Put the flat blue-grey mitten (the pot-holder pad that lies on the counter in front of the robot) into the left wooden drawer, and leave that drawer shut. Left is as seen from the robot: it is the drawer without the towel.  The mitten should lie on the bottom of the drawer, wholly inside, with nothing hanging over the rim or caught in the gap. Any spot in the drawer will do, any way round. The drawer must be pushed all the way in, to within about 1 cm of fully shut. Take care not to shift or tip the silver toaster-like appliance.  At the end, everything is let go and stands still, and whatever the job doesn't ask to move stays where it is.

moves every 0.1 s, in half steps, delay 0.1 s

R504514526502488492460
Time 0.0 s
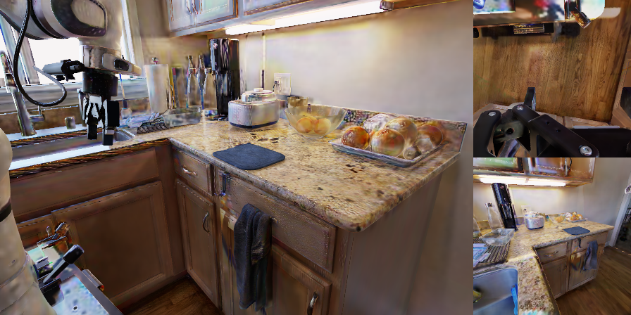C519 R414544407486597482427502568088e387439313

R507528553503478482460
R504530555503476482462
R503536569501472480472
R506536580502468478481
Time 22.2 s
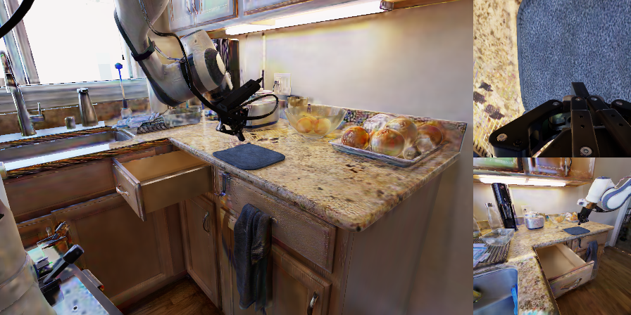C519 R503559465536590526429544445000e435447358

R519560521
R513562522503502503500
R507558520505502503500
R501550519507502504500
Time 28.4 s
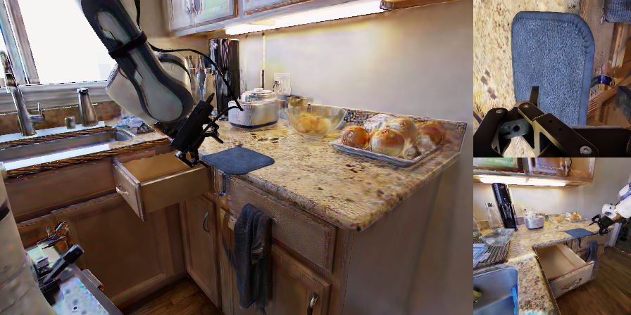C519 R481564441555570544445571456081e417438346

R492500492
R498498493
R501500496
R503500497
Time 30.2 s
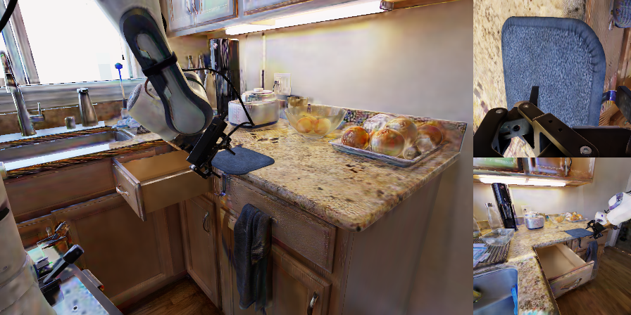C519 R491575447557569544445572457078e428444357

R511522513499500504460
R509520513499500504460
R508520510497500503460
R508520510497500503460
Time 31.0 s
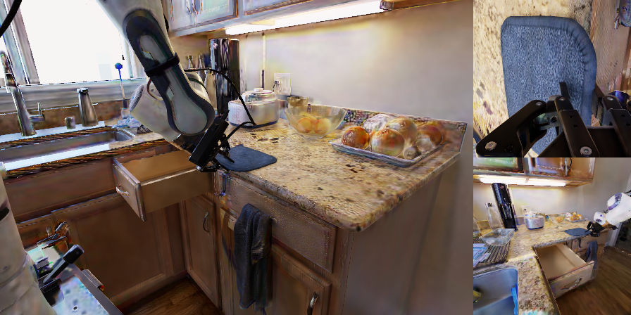C519 R492574448558568544446573458025e427443356

R483446487497500505475
R480422482494498507476
R481398479492498508478
R483382477489496510481
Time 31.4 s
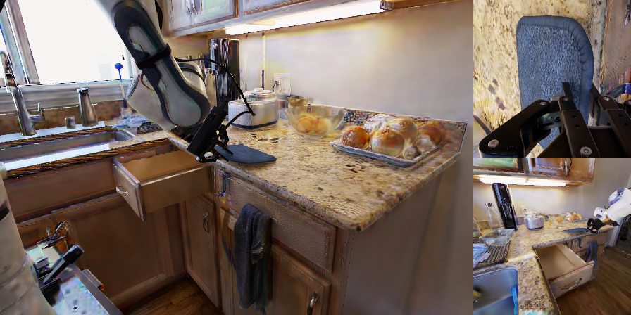C519 R491561449558569543445573459015e422440350

R475382483489496512484
R467390492491496512486
R445426506491494510489
R425460518494492507492
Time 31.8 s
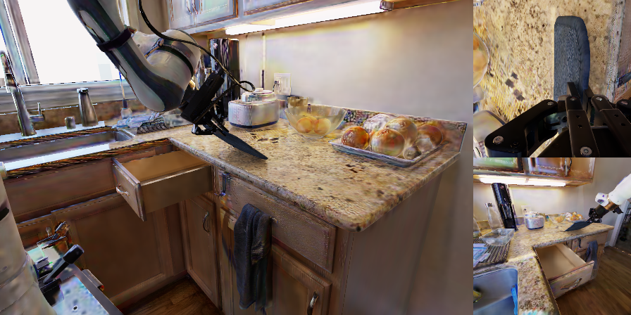C519 R487544450556572541441569458007e413437342

R417486526495492505494
R418498537495496503494
R423498542496498501494
R423496548
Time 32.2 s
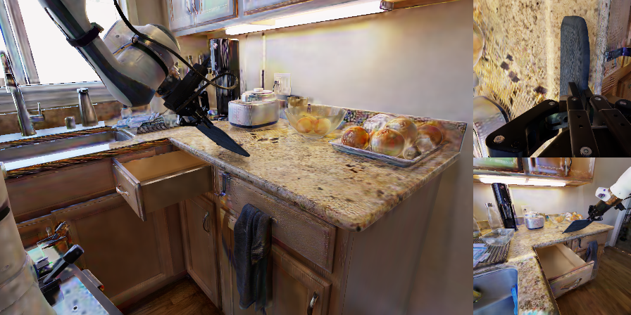C519 R475543454554574541441568456006e409436339

R447496538
R446494540
R445492546
R434490555
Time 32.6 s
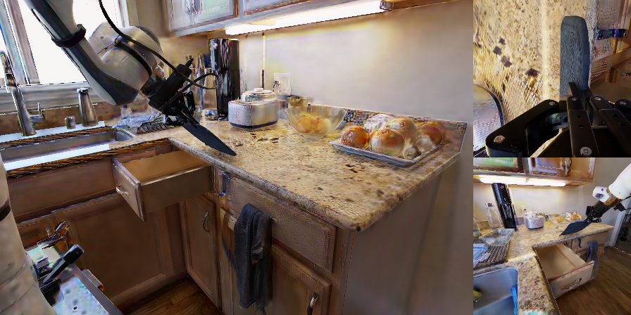C519 R465543458554574541442567454006e407436340

R448490551
R445492554
R442494557
R432498565
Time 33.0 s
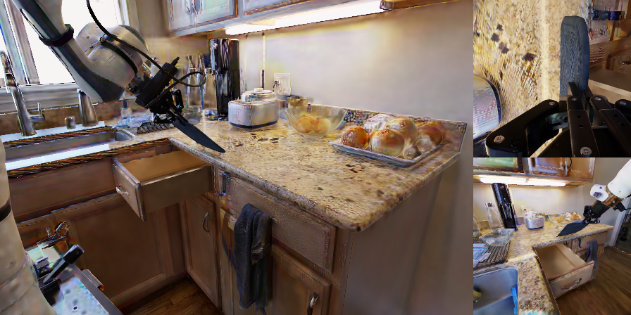C519 R455542463554573541443568454006e405436340

R446500558
R440504563
R438506565499502506494
R428506572499502506494
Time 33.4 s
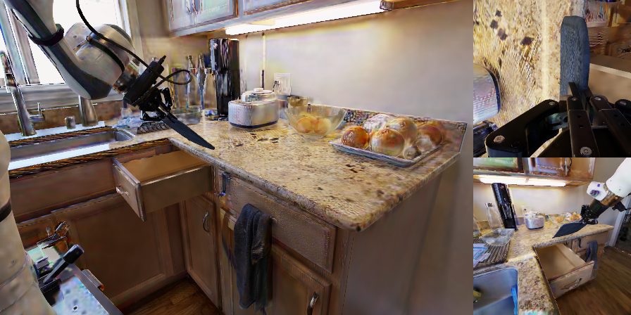C519 R444541470555573541443569455006e405436343

R443508562499502506494
R438508565500502506494
R435508566498502508494
R431508569498502508494
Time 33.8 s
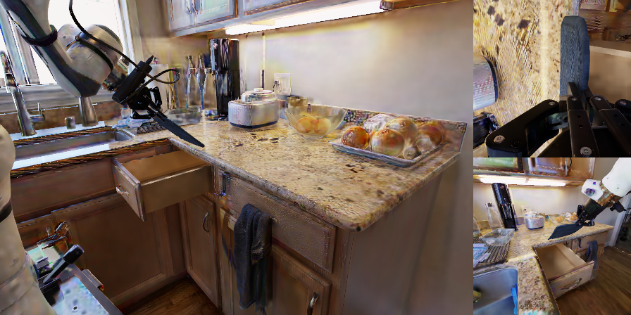C519 R436541475555572542444569455006e405437346

R440510563498502508494
R446510558499502506494
R453512554498502508494
R458512549498502508494
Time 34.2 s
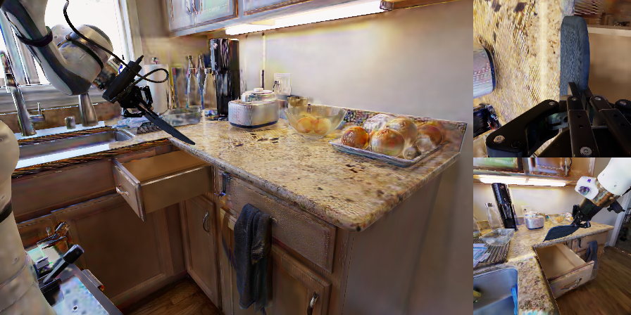C519 R427540481555572542444569455006e405438351

R461512546498502508494
R467512541499502506494
R472512538497502505494
R475512535497502505494
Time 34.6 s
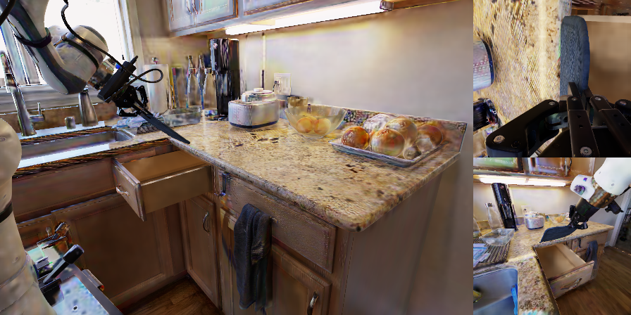C519 R423540483555572542444569455006e406439353

R477512533496502507494
R477512533498502508494
R477512531498502508494
R482512528497502505494
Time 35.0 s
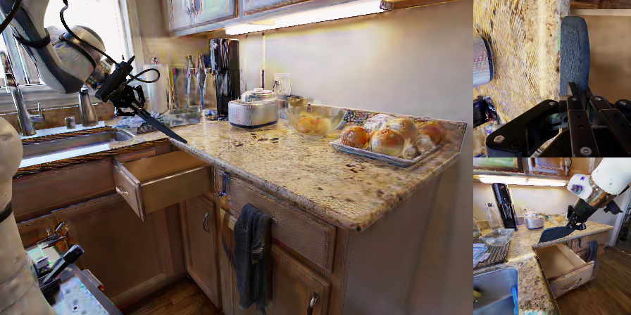C519 R420540485555572542443569455006e406439355

R487512526497502505494
R490514522497502505494
R493514521496502507494
R493512521498502508494
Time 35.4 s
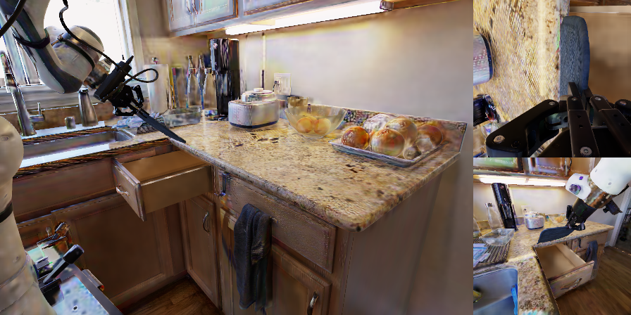C519 R419540486555572542443569455006e406440356

R493512521498502508494
R493512521499502506494
R493512519497500505494
R493512519497500505494
R493512519497500505494
R493512519497500505494
R493512519497500505494
R493512519497500505494
R493512519497500505494
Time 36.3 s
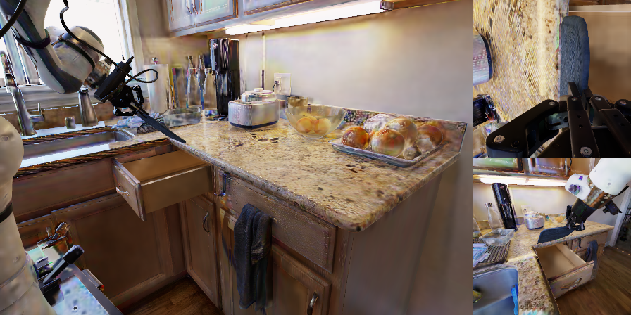C519 R419540487554573542443569455006e406440356

R497508514
R499504510
R501502504
hold
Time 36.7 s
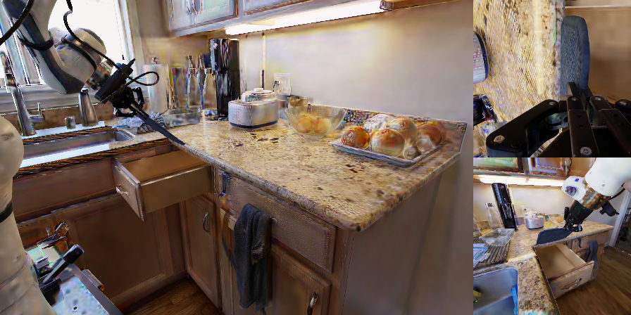C519 R418542488553574541441567456006e407441358

hold
hold
hold
hold
hold
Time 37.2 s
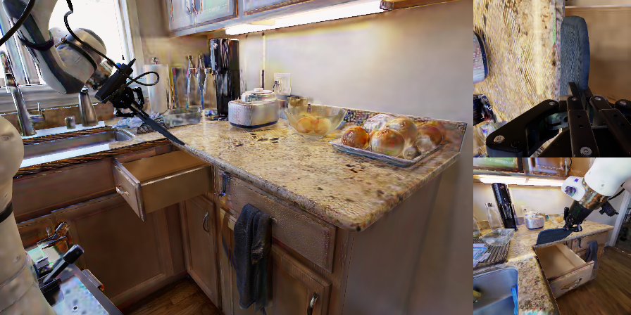C519 R418542488553574541441567455006e407441359

hold
hold
hold
R504528499
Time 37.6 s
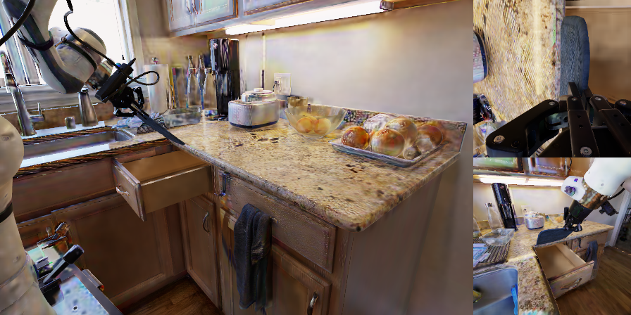C519 R418542488553574541442567454006e408441360

R504558499
R504572501
R509588504
R514596510
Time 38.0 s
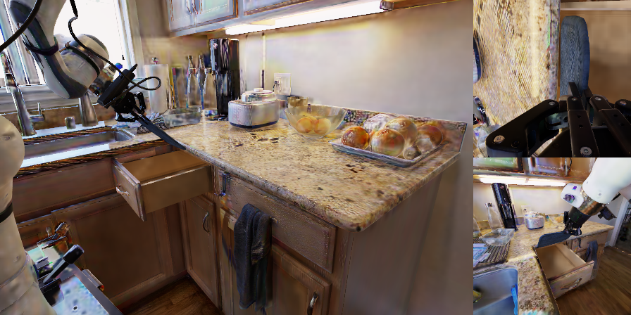C519 R419550488554575539442566453006e409443363

R513580514505502503494
R518578525505502503494
R524574537507500506494
R523566539507498506494
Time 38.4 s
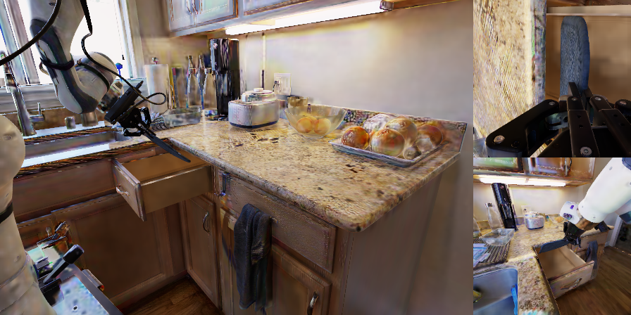C519 R424563489555575538442566452006e413448371

R530570545507498506494
R535572550506498508494
R532568552506498508494
R534572554506498508494
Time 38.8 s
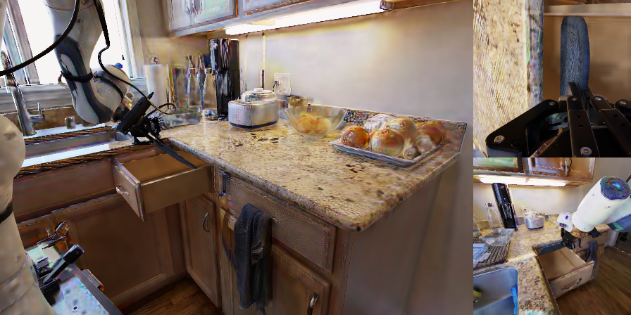C519 R430571494554575537442566452006e417453377

R536574555506498508494
R530568551506498508494
R530570551506500508494
R530570551506498508494
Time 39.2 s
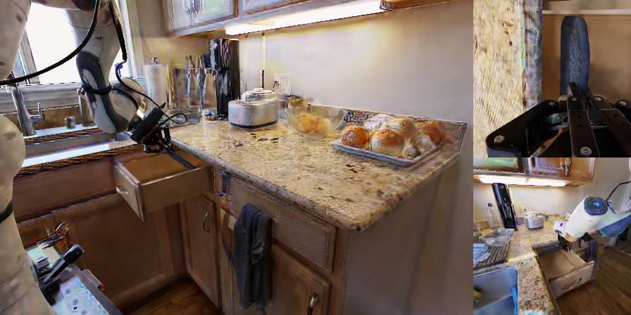C519 R437582500554576536441565451006e421461385

R520574542508498508494
R510580534508498508494
R498588522506498510494
R489602510504498509494
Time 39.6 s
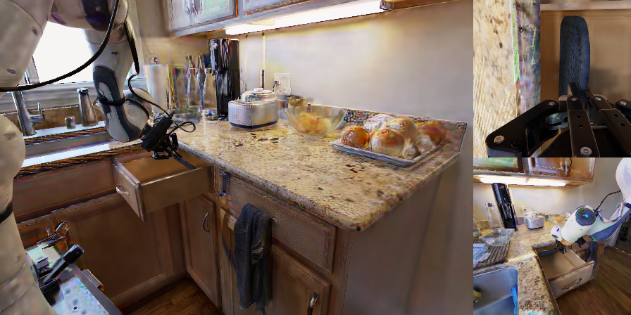C519 R441587505555575538442566453007e423467390

R484624500501498511494
R481642493499498512493
R480646489497500514492
R484638490498500514490
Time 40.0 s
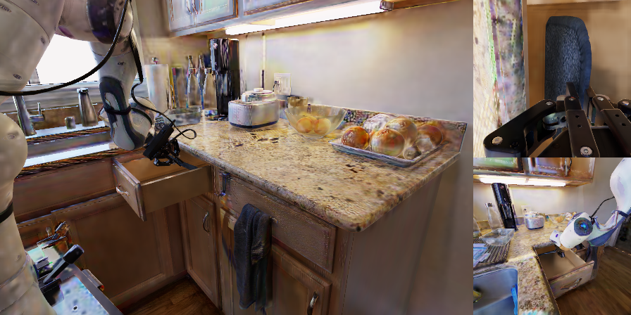C519 R440598505555574539443567453013e423472394

R486616490498500514487
R487598493500500515485
R487582493501498513484
R487564493501498513483
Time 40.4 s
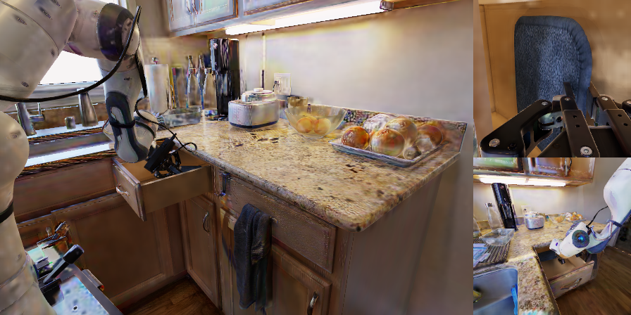C519 R440608505554575538442566452018e424479398

R482546489500498515528
R475530483498500516528
R470518480497500520528
R467510475495500519525
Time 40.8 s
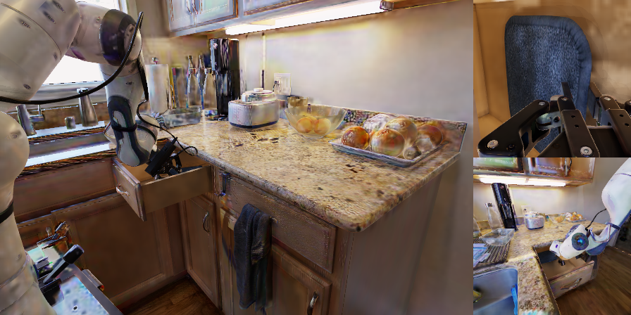C519 R438611504552577536439563452034e424481399

R474504479496498515516
R480500480497496512507
R484500483499496512500
R484498481499498510500
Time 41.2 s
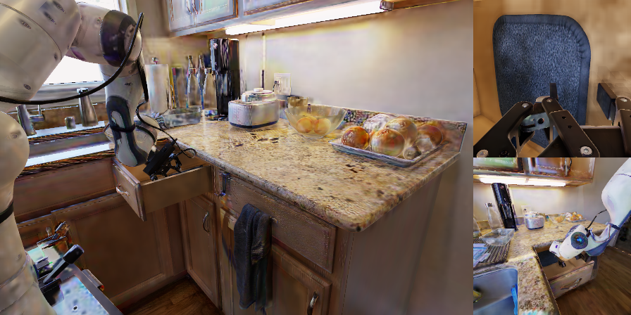C519 R437612504551579536438562451046e424481399

R486498482499498510500
R486498482499498510500
R486498482499498510500
R486498482499498510500
R486498482499498510500
R486498482499498510500
R490496483498498508500
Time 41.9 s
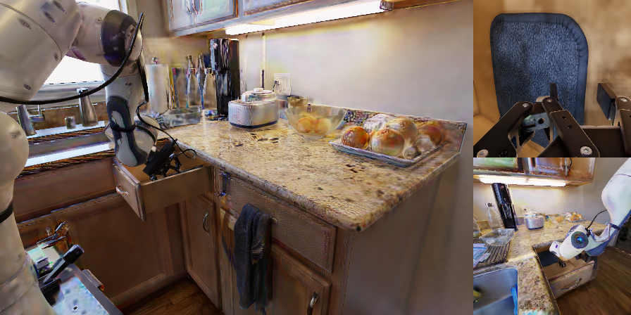C519 R436612503548580536436560451046e425480399

R495494486
R496494491
R495496495
R495498495
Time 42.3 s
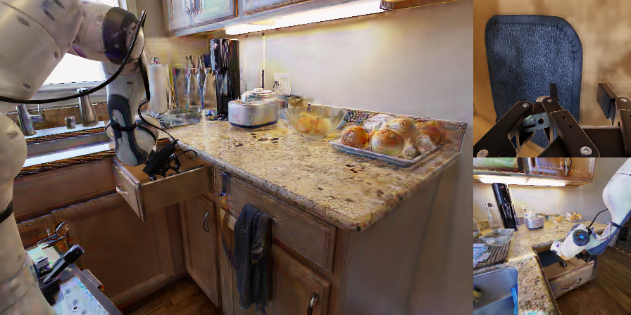C519 R436612502547581535436559451046e426480398

R497498497
R499498498
hold
hold
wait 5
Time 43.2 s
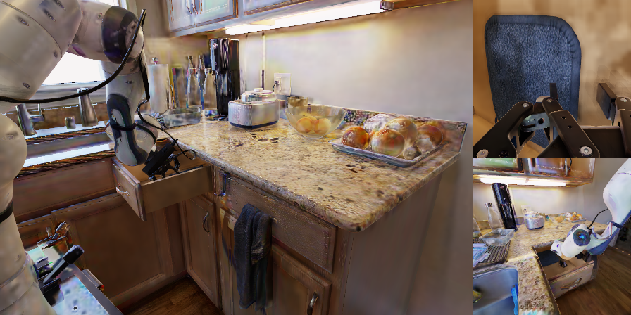C519 R436612502547581535436558450046e425479397

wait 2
R486462492499500504500
R470424482497500505500
R452394469494500507500
R441378458494500507500
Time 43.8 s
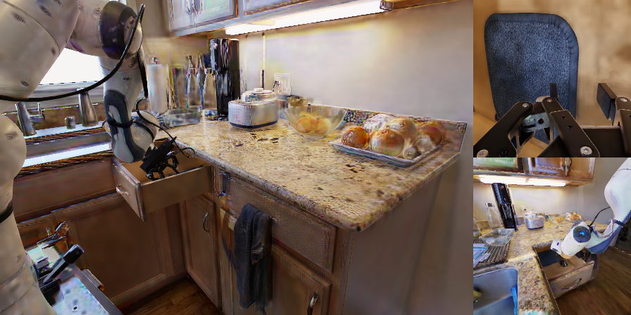C519 R432605501544583534434555450046e425474395

R426382442495500505460
R421394430493500502460
R424416425494500499460
R432434427495502497466
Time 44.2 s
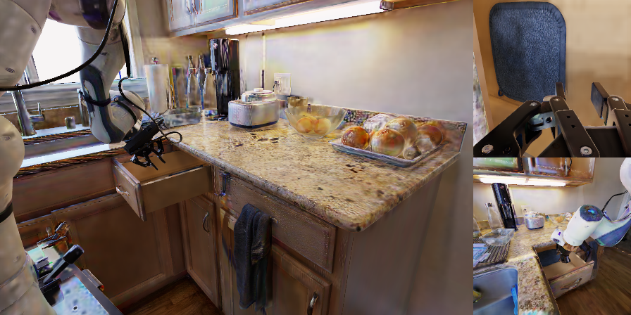C519 R417588494538586533432551447020e420461386

R437444432495502497475
R461462451497504495484
R460464455497504495493
R453466457499504496500
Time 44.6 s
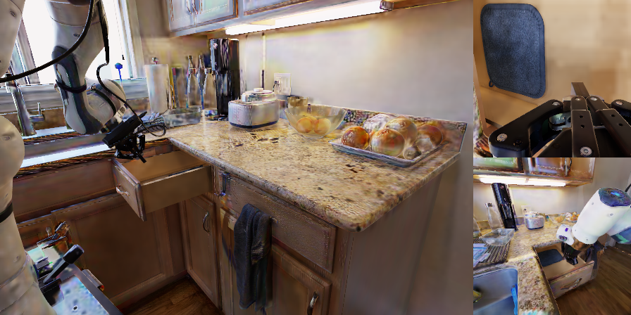C519 R408583486537587532431549446000e416454379

R440464453499504496500
R454468463500504494500
R450474462501504494500
R445480459501506494500
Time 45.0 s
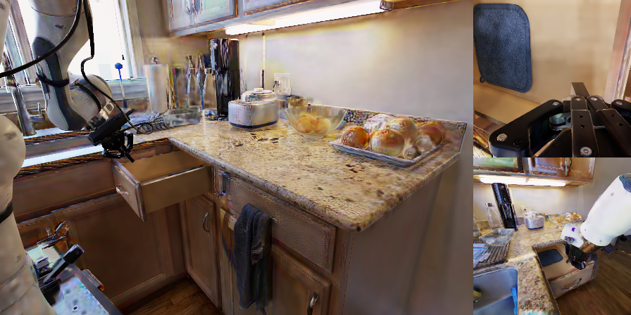C519 R400580480537588531432548444000e413451376

R434486452503508495500
R451488465503508495500
R452504469505508495500
R454520472505508495500
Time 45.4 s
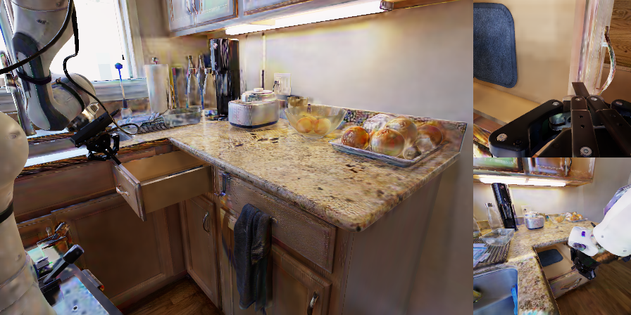C519 R390581473537588530432548444000e409449374

R466520481505508495500
R479542495508506494500
R492564508508504492500
R498562516508504492500
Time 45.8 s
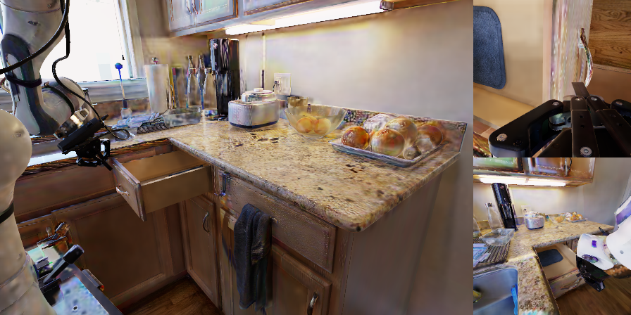C519 R386586468539587531433550445000e408450376

R508562527508506494500
R515554539510506492500
R523536554513506491500
R530524561513504491500
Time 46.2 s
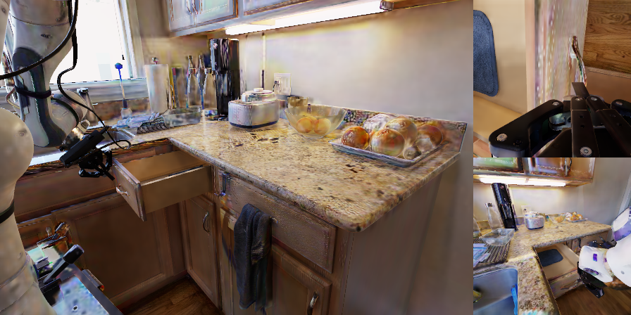C519 R389593468541586531434552446000e408453380

R541514573516504488500
R554510580519504484500
R564508587520504480500
R573506593522504479500
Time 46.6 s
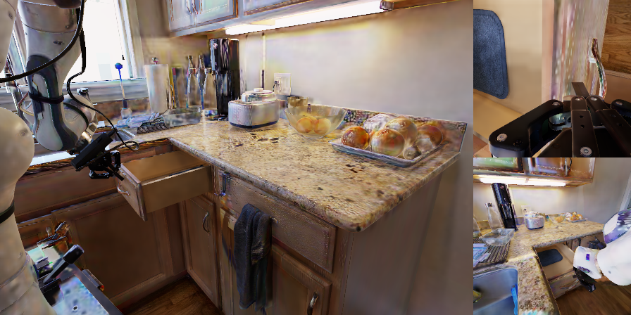C519 R396595474546581535437558448000e409457383

R580504599522506479500
R585504602522506477500
R589504603522504477500
R585504602524504477500
